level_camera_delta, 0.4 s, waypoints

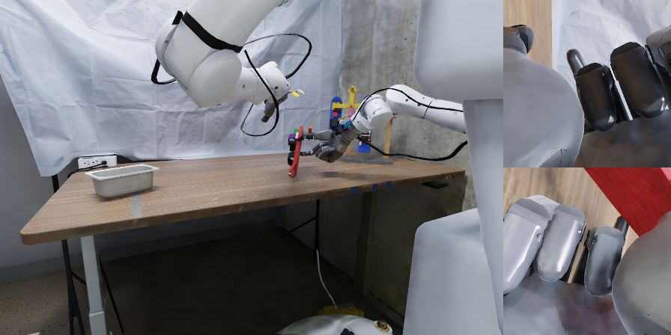R 181 123 988, -98 18 -8, -13 -88 -45, 49, tips -75 -136 221, -75 -198 222, -31 -144 124, -10 -148 122, 4 -150 111. L 44 6 982, -50 58 64, 26 -61 75, 35, tips -53 139 227, -51 184 227, -23 143 133, -3 147 129, 11 154 117. Camera 228, 0 20 98, 100 0 0

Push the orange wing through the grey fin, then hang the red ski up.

R550505488493496494455t500500500i500501500 L465496476500500499503t500500500i500499500m500500500
